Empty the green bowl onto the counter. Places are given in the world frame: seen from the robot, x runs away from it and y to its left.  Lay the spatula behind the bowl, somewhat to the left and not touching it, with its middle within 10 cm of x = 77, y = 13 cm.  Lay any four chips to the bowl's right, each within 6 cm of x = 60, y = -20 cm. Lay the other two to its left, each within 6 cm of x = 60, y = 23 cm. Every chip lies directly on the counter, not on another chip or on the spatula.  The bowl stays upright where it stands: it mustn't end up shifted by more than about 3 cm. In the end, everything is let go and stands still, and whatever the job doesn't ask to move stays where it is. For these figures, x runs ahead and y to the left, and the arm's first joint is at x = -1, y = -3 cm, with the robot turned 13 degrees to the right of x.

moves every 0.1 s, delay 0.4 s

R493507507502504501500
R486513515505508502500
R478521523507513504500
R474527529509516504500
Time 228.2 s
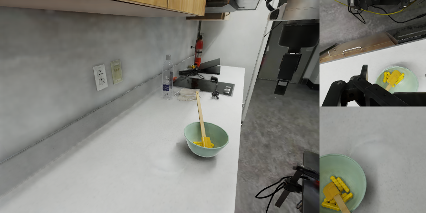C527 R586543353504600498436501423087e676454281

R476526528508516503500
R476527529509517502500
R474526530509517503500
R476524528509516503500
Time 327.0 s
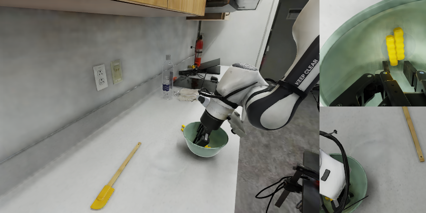C527 R537612374470595509477502403029e626469340

R500500500500500500479
R500500500500500500482
R500500500500500500492
hold
hold
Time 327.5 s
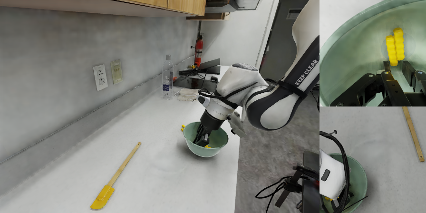C527 R537612374470595509477502403021e626469340

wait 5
R501498500500500500490
R501496500500500500490
R501492500500500500490
R502488500
R500476495
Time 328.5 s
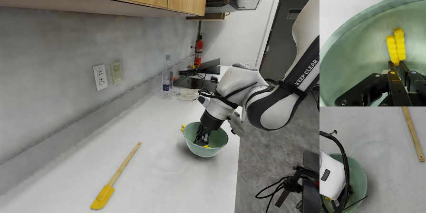C527 R537612374470595509477502403010e626469340

R500464491499500499490
R499449483
R500438477499499496490
R504441475500498495490
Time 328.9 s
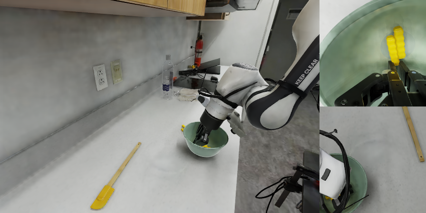C527 R536611374469595509477502403010e627469339

R509449476501497495490
R515470484501497495490
R519486491501498495490
R519497497501498495490
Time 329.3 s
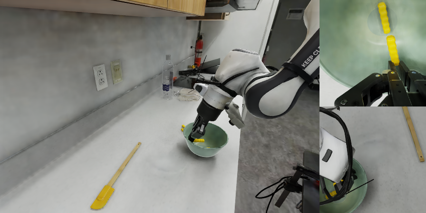C527 R530598370467594506475498403010e632464336

R517501498501498496490
R515501498500498496490
R513500498500498497490
R511499499501498497490
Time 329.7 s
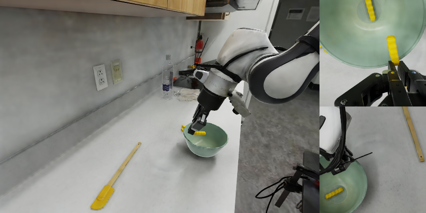C527 R529587365468594507476499403010e636459327

R507498499501498498490
R504498499
R501498499
hold
